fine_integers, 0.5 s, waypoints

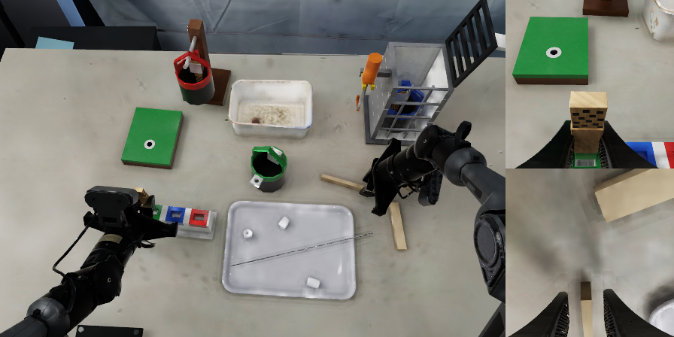R 367 -197 28, 8 31 -95, -96 28 1, 24. L 283 244 108, 82 -6 -57, -8 -100 -1, 17. Camera -3 4 850, 44 5 -90, 5 -100 -3
36720,-19685,2839,-17195,22922,2954,2373,28311,24411,10817,27514,-1170,14405,1739

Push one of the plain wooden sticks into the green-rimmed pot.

36922,-18990,1616,-17198,22796,2995,2432,27913,24507,10322,27587,-1070,14218,0
